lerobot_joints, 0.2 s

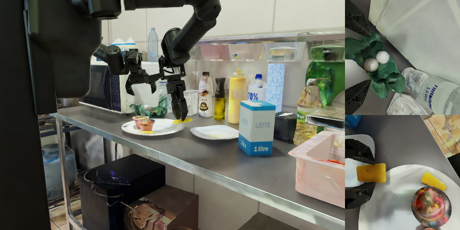R joints -99 -34 124 -111 7 11 72, 383 -158 68, -1 -25 -97, 38 89 -23, 44. L joints -82 47 -111 -124 128 -42 86, 466 197 115, 46 29 -84, 65 -75 10, 95. Camera -396 -883 327, 69 69 -22, 71 -71 0
{"right_j1.pos": -99.2, "right_j2.pos": -33.9, "right_j3.pos": 123.8, "right_j4.pos": -110.6, "right_j5.pos": 7.3, "right_j6.pos": 11.2, "right_j7.pos": 72.0, "right_grip.pos": 46, "left_j1.pos": -81.5, "left_j2.pos": 47.0, "left_j3.pos": -110.5, "left_j4.pos": -123.7, "left_j5.pos": 127.5, "left_j6.pos": -41.6, "left_j7.pos": 85.8, "left_grip.pos": 100}

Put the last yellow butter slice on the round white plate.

{"right_j1.pos": -98.3, "right_j2.pos": -28.8, "right_j3.pos": 123.4, "right_j4.pos": -114.0, "right_j5.pos": 7.0, "right_j6.pos": 17.1, "right_j7.pos": 74.9, "right_grip.pos": 42, "left_j1.pos": -81.5, "left_j2.pos": 47.0, "left_j3.pos": -110.5, "left_j4.pos": -123.7, "left_j5.pos": 127.5, "left_j6.pos": -41.6, "left_j7.pos": 85.8, "left_grip.pos": 100}
